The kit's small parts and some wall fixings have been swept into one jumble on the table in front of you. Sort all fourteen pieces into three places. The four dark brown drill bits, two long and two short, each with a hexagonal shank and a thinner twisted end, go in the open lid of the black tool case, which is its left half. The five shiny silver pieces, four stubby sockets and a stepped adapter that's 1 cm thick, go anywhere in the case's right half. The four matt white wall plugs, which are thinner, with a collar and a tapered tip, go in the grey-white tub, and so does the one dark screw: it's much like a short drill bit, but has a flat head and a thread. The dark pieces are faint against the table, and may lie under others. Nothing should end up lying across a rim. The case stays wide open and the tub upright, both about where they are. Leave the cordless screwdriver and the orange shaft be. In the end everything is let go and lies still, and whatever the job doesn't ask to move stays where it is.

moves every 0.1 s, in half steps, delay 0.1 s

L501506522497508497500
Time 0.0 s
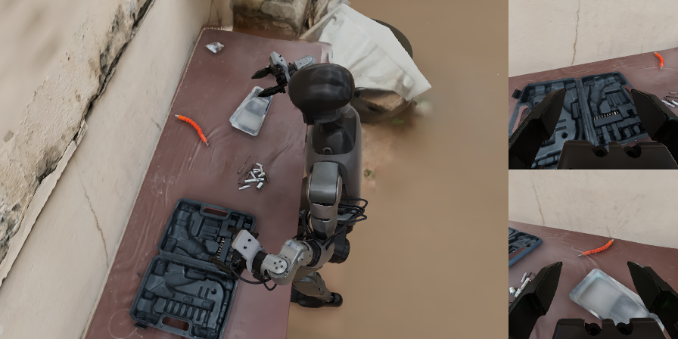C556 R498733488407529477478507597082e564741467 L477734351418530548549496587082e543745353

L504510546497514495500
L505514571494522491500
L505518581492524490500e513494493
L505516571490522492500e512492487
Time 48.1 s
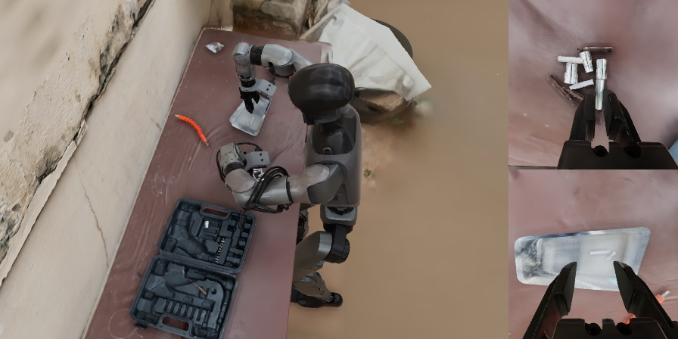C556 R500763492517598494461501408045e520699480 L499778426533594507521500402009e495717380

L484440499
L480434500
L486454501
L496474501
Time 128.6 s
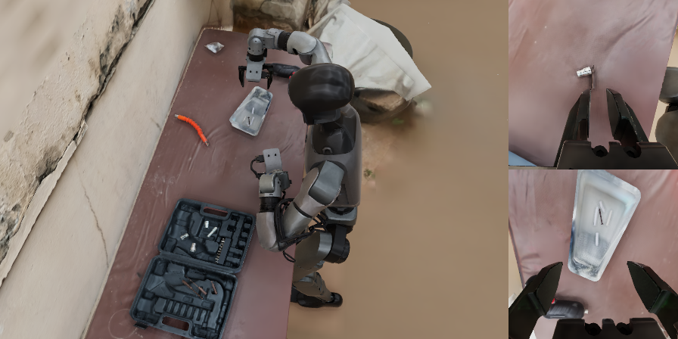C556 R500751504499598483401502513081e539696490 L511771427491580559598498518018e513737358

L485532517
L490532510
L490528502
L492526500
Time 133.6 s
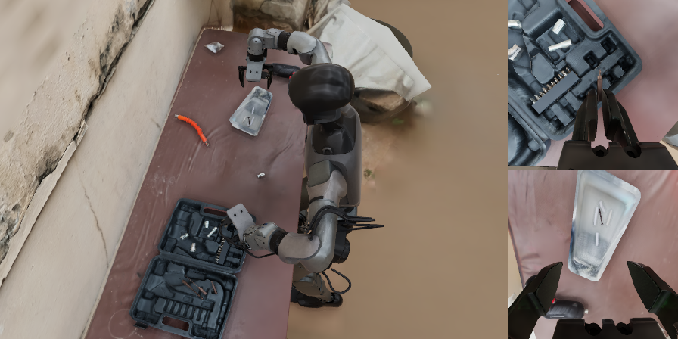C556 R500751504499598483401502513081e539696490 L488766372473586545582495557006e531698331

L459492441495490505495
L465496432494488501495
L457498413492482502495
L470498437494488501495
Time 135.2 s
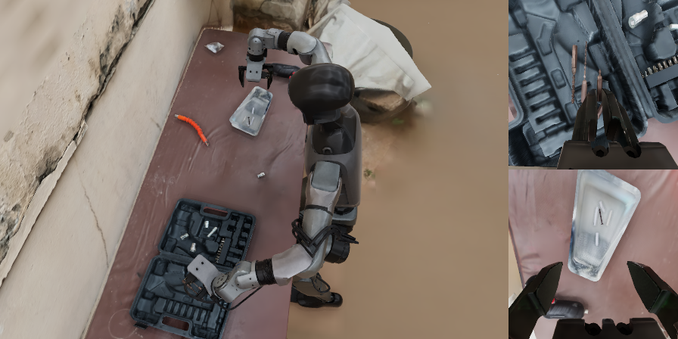C556 R500751504499598483401502513081e539696490 L467772338461586533561497580007e527712332

L503502483494500499506
L503500483
L503500485
L503500485
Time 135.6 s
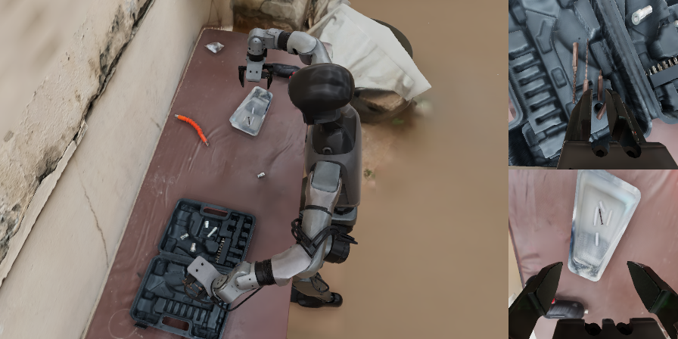C556 R500751504499598483401502513081e539696490 L467773337461586532561498579015e527713332

L501496487
L502492489
L504476491
L507462492
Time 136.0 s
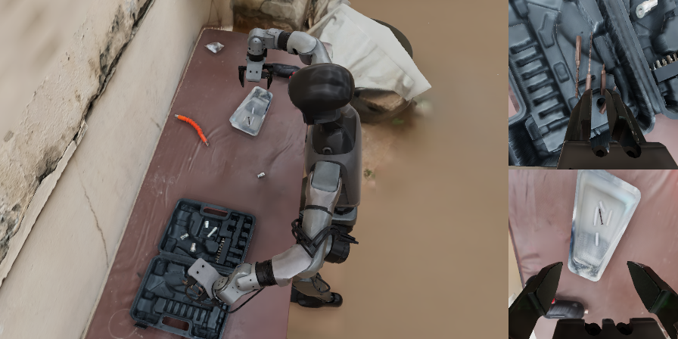C556 R500751504499598483401502513081e539696490 L468772335462588529560500580015e527711332

L507450496
L506446501
L499460504505500503500
L492476510507500505500
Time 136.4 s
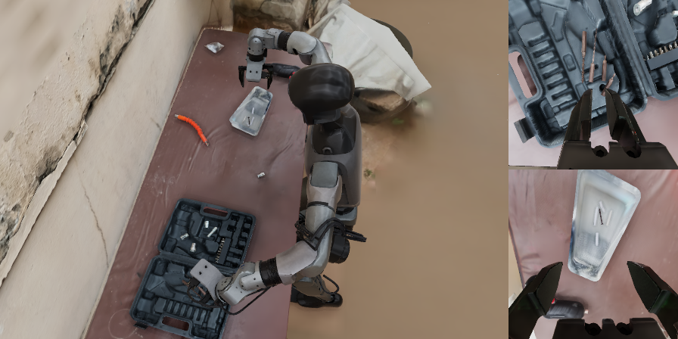C556 R500751504499598483401502513081e539696490 L471765332463589527560501580015e529705331

L492490512507500505500
L497496507
L497496505
L495494503
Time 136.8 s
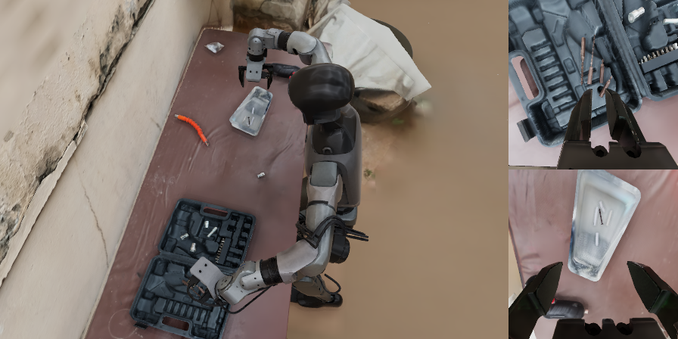C556 R500751504499598483401502513081e539696490 L470764333462588529560500580015e529703331

L497498503
hold
hold
hold
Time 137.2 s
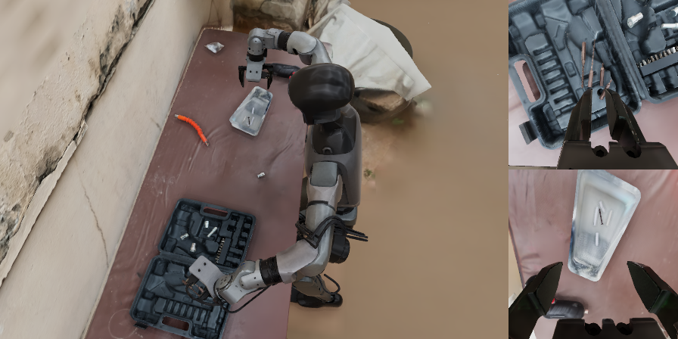C556 R500751504499598483401502513081e539696490 L469763333461587530561500580015e529703331

L509502521500508498500
L515502542500516498500
L521500567500524500500
L517496580501528504500
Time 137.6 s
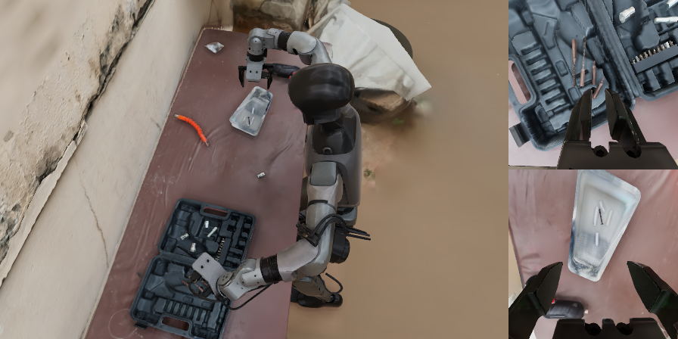C556 R500751504499598483401502513081e539696490 L472764337465588531564499576015e529702331

L513494581503526505500
L512494583503528505500
L514496583503528505500e500500500
L518498574500526502500
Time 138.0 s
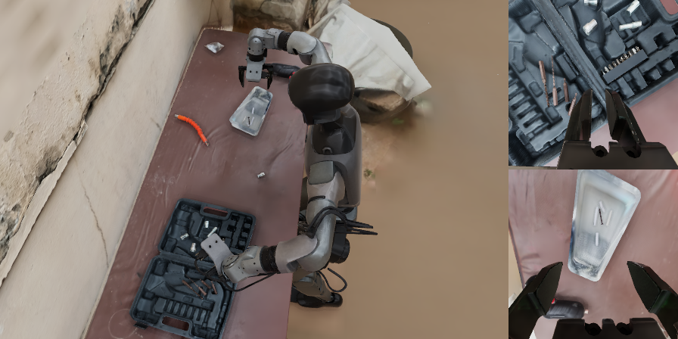C556 R500751504499598483401502513081e539696490 L476764351469587537576499565015e529697332

L521502569498528502500
L523504571498530500500
L527512560498526498500
L533516558495528495518
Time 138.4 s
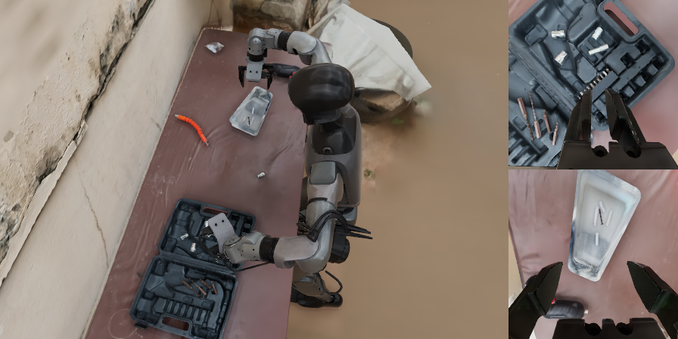C556 R500751504499598483401502513081e539696490 L478763366474586545587500550015e528701331

L536516562495530495518
L530512553495526497511
L534516552493528495500
L531514561495532497500
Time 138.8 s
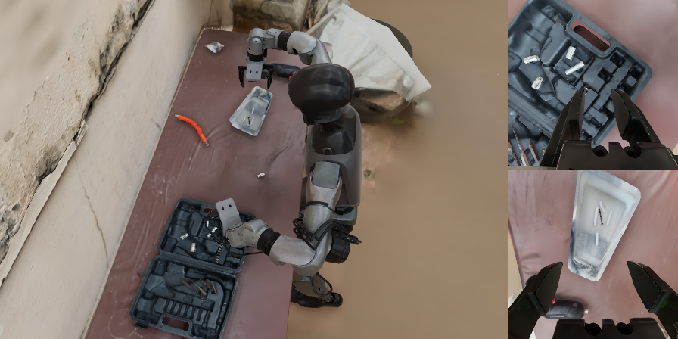C556 R500751504499598483401502513081e539696490 L482763376481586547593499538032e527706332

L525512550496526499500
L530514547493528497500
L529512557496532499500
L530510573498540500500
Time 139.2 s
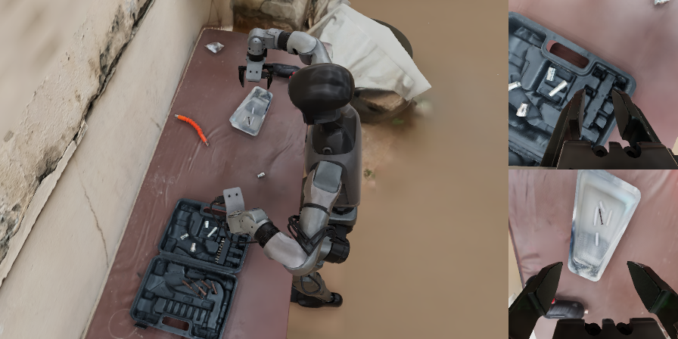C556 R500751504499598483401502513081e539696490 L486764386490586549598499522032e522712334

L533514567496540499500
L532514563494540499500
L530514563496540499500
L529514559496540501500
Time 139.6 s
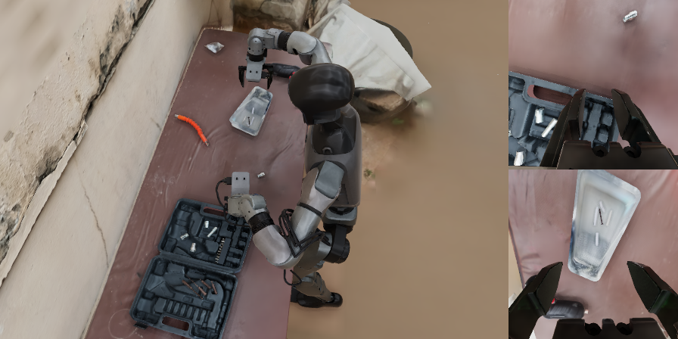C556 R500751504499598483401502513081e539696490 L490765400502586551600499498032e515718340

L525512558496540501500
L522512553496540501500
L520510553496540501500
L519510549498540502500
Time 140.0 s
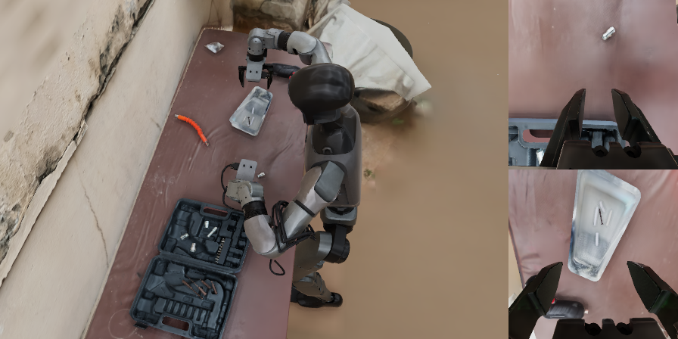C556 R500751504499598483401502513081e539696490 L495766410514587548597499475032e507721348

L519508549498542502500
L516508544498542502500
L514506544499542504500
L512506538501542504500e481510547
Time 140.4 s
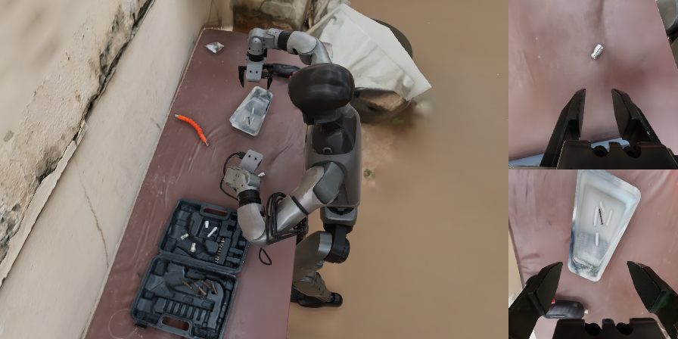C556 R500751504499598483401502513081e539696490 L498767419525587543588498453032e502722356

L512506538501542504500e483510547
L508504535501542504500
L507502531499540506500
L504502520499528504500
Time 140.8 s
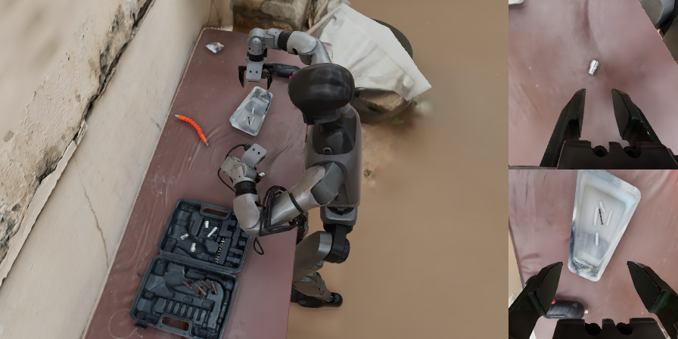C556 R500751504499598483401502513081e539696490 L501768425535586537575498434032e499723363

L504502518501528504500
L504500518501530504500
L502498520501530506500
L503498516501530506500
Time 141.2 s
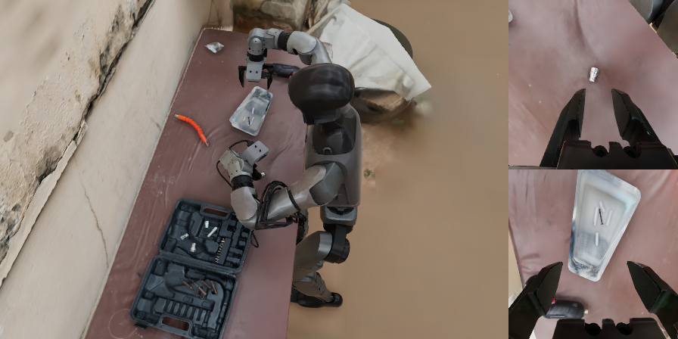C556 R500751504499598483401502513081e539696490 L502768428540586531564498423032e498723368

L503500516501532504500
L503500516501530504500
L501500514501520504500
L501498512501512506500
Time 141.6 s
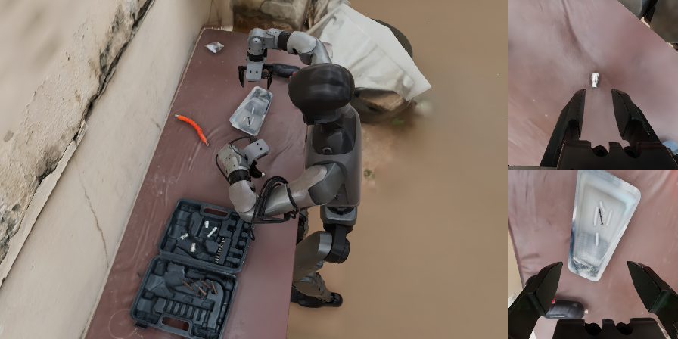C556 R500751504499598483401502513081e539696490 L503768430544586525552498415032e497722373

L500498510501508506500e492484512
L500496508501508506500e492484510
L504496507
L503498505
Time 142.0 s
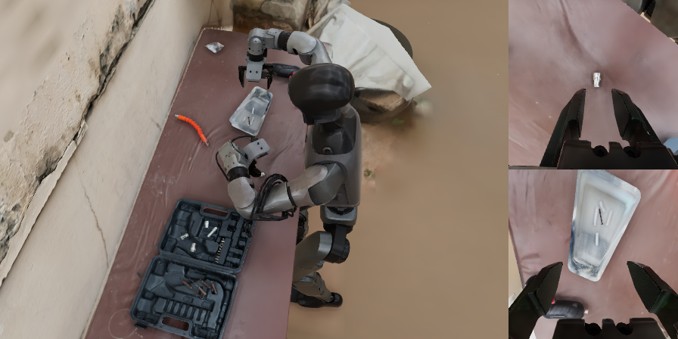C556 R500751504499598483401502513081e539696490 L503769430543587523549499413032e496721374

L501496506
L501496506
L501496504
L503498503
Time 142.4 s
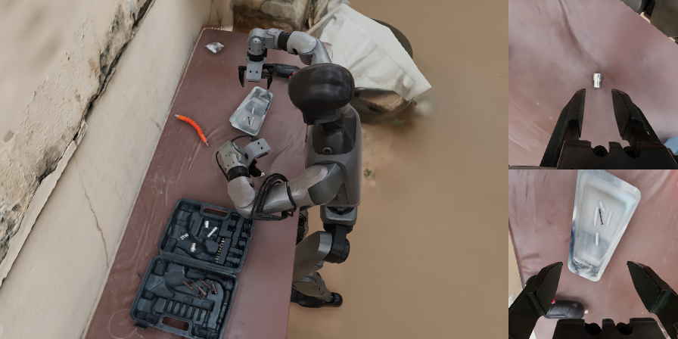C556 R500751504499598483401502513081e539696490 L503768431543587523548500412032e496721374

hold
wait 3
L511510504500500500492
L522520509500498500492
L527530511500498500495
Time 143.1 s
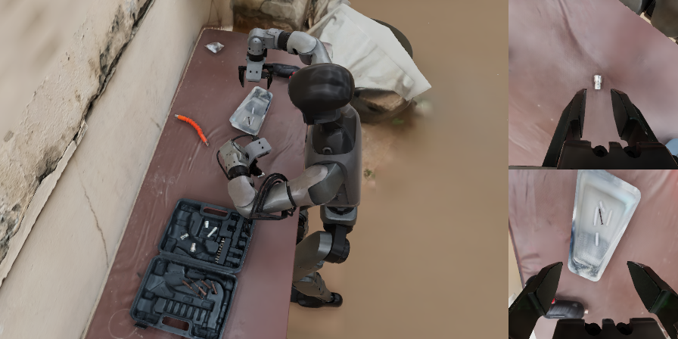C556 R500751504499598483401502513081e539696490 L504769431543587524548500412028e496721375

L522534508
L509534504
L502534500
L498532498
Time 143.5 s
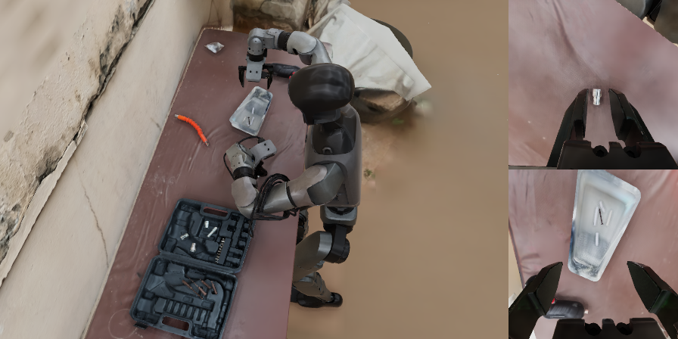C556 R500751504499598483401502513081e539696490 L508774433544586524548500412025e498724376

L497528497
L495522497
L497518497
L498512498498502500475
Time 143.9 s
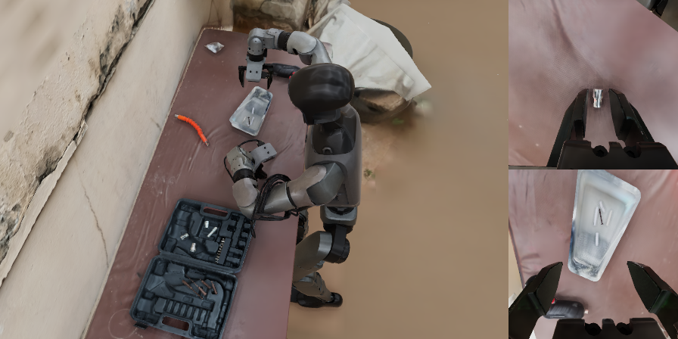C556 R500751504499598483401502513081e539696490 L508777433544587524549500413025e498726377

L497508497498502500475
L497506497498500500488
L499504496498500502489
L499504496498500502489
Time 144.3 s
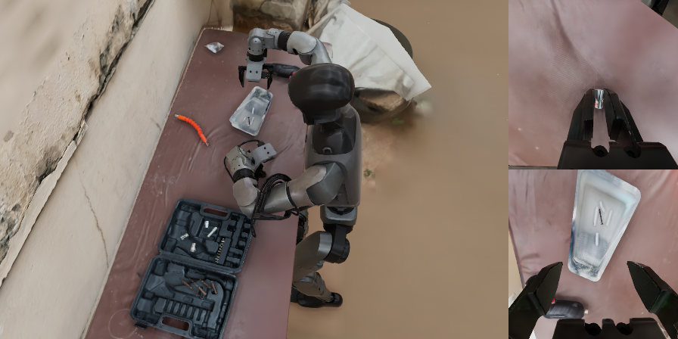C556 R500751504499598483401502513081e539696490 L508778434544586524548500412012e499726377

L499504496498500502489
L499498496
L499492496
L495474495
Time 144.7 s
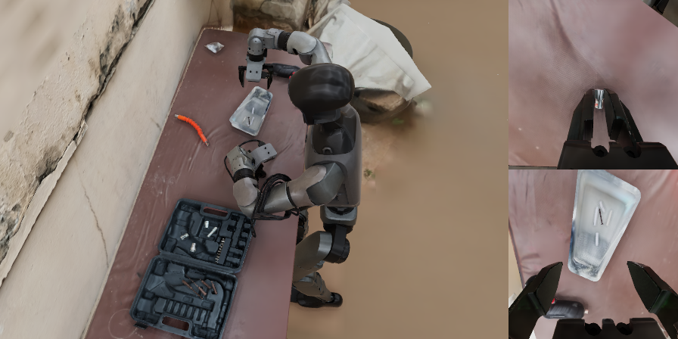C556 R500751504499598483401502513081e539696490 L508778433543587524548500412012e498726377

L491458496
L478440492
L471430490
L480450492
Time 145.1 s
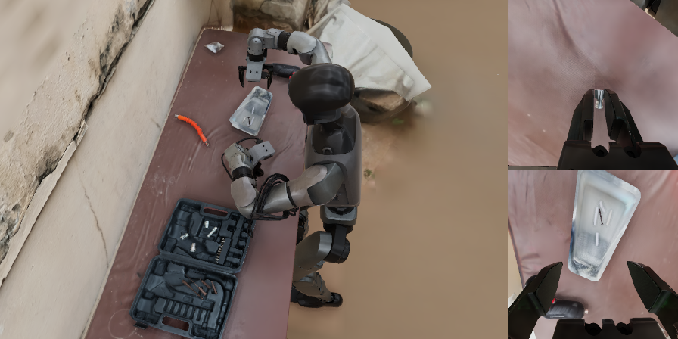C556 R500751504499598483401502513081e539696490 L505772431542588522548499412012e497723375

L494472499
L503488503
L501490504
L501490504
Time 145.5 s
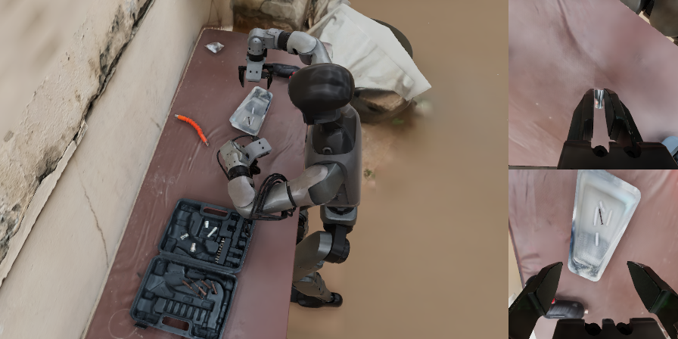C556 R500751504499598483401502513081e539696490 L503768430542588522548499412012e496720374

L501490504
L499492504
L498496502
hold
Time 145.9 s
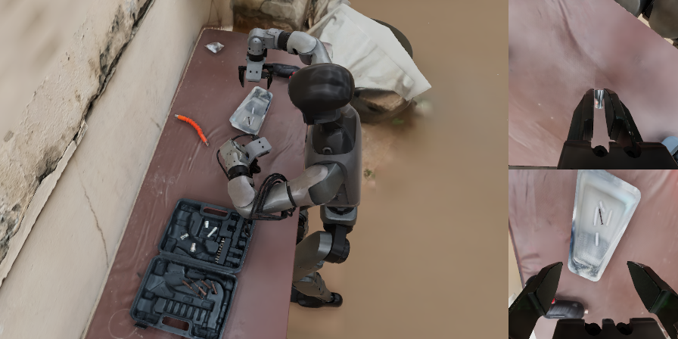C556 R500751504499598483401502513081e539696490 L503767431543587523548500412012e496720374

hold
hold
L486498481498492500490
L472496463498484502490
L462496445497478505490
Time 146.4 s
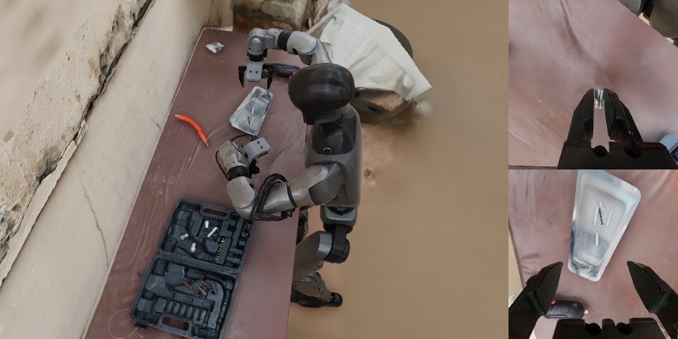C556 R500751504499598483401502513081e539696490 L500767427541588524552500415012e496719371

L460496439497476505490
L456496436497476505490
L473496461498484502490
L474496463500486502490
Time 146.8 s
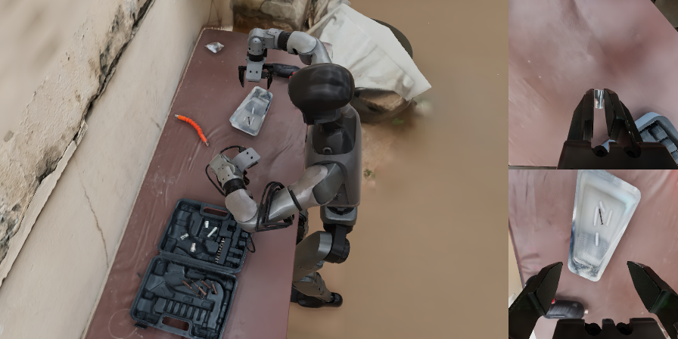C556 R500751504499598483401502513081e539696490 L493766418535590527563499422012e497717362

L470496453498484502490
L455496434497478505490
L468498456498484502490
L468498454498484502490
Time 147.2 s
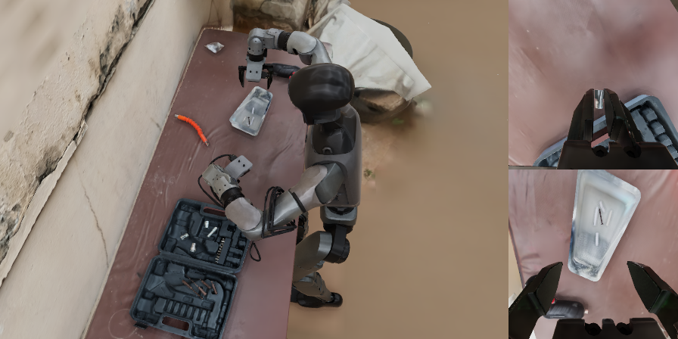C556 R500751504499598483401502513081e539696490 L486765408529591530571500430011e499714355

L462498449498482502490e509482476
L452496430495476503490e512478471
L467500452496482501490
L469508451496480501490
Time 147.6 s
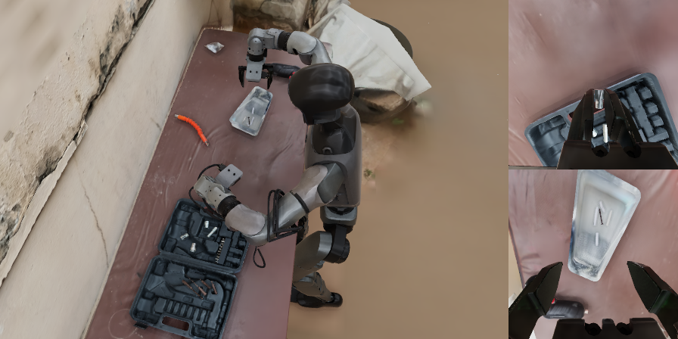C556 R500751504499598483401502513081e539696490 L479764399524592532579501439011e501712351

L464512444494478501490
L458514437494474501490
L462526449495470503490
L470542453493466504490
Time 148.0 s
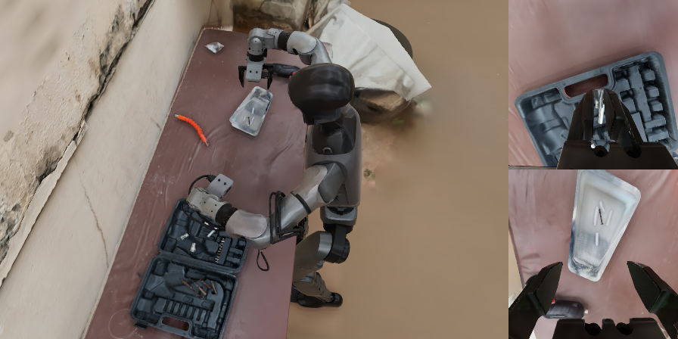C556 R500751504499598483401502513081e539696490 L474766392520593532585500448011e502712350

L478546466493470504490
L487542476493478504490
L495528487494490501514
L500518490494496499510
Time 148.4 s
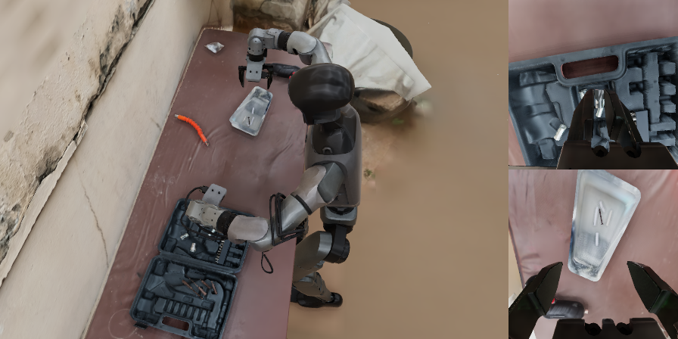C556 R500751504499598483401502513081e539696490 L470772388513593533592501461012e503714349

L500510492496498499507
L500508492
L500508492
L501508494
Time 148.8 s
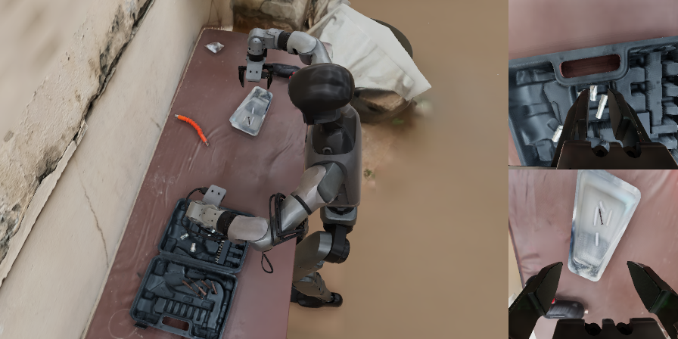C556 R500751504499598483401502513081e539696490 L470773387513594533593500462021e503714349

L503504493
L501498496
L498482492
L497466488
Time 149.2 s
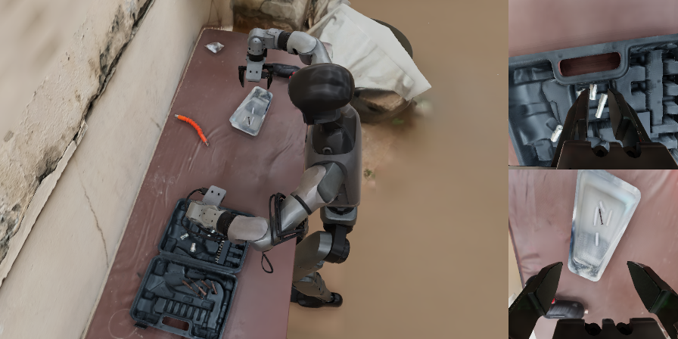C556 R500751504499598483401502513081e539696490 L470773387513594532593500462021e503714349

L495452487
L494446491
L494436491502500500540
L494428489502498500540
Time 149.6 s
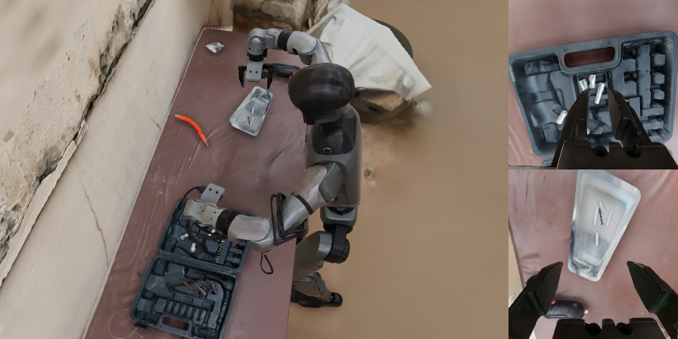C556 R500751504499598483401502513081e539696490 L469765384513595530592499462027e504710347

L496434489502498500540
L498444492504498499529
L500468498504500499517
L500482500502500500506
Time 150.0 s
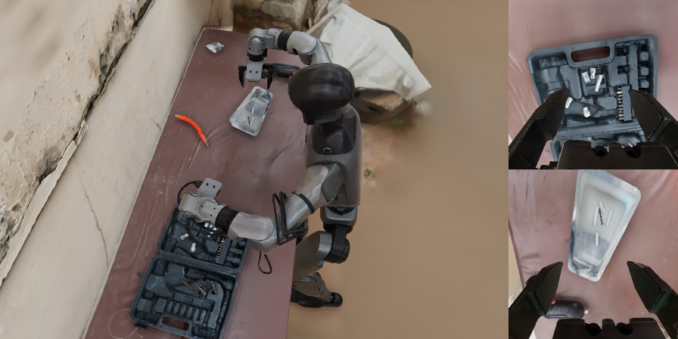C556 R500751504499598483401502513081e539696490 L468756382513595530593500462078e504706346

L501492504
L499494504
L498496502
L498496502
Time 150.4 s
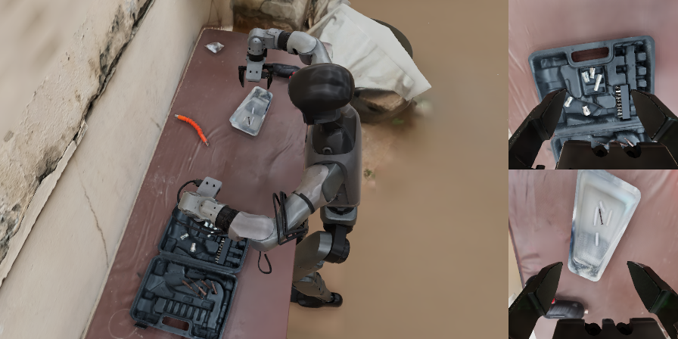C556 R500751504499598483401502513081e539696490 L468754382513595530593499462081e504705346

L498496502
L498496502
hold
hold
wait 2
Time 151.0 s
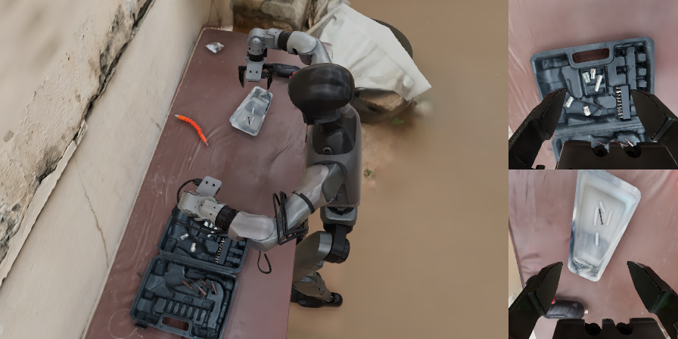C556 R500751504499598483401502513081e539696490 L468754382513594530593500462081e504705346

hold
hold
hold
hold
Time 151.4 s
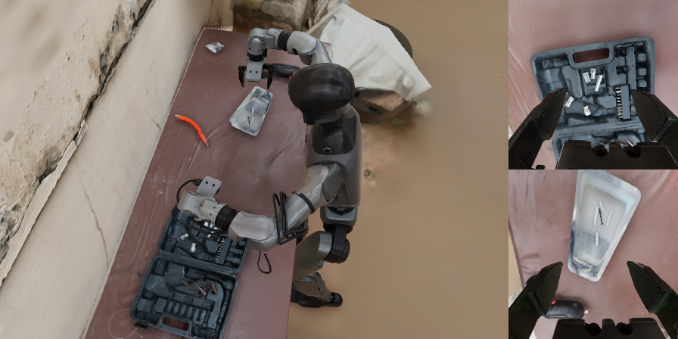C556 R500751504499598483401502513081e539696490 L468754382513594530593500462081e504705346

hold
hold
hold
hold
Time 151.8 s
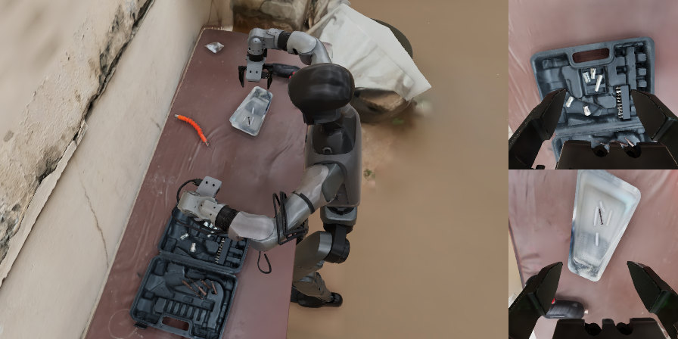C556 R500751504499598483401502513081e539696490 L468754382513594530593500462081e504705346

hold
hold
hold
hold
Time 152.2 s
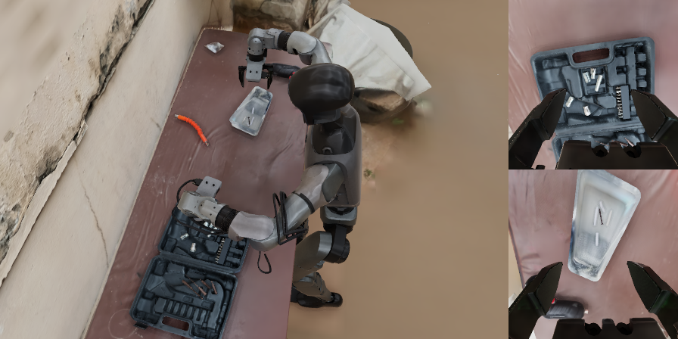C556 R500751504499598483401502513081e539696490 L468754382513594530593500462081e504705346

done
